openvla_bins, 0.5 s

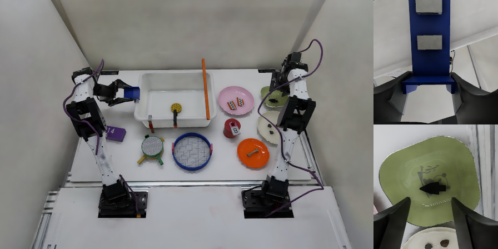R 487 -172 1150, 10 13 99, 97 19 -12, 60. L -276 -148 1037, 74 11 66, -4 -98 20, 56. Camera 959, 0 -52 -85

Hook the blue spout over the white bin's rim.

128 128 128 128 128 128 176 128 132 136 117 128 128 44
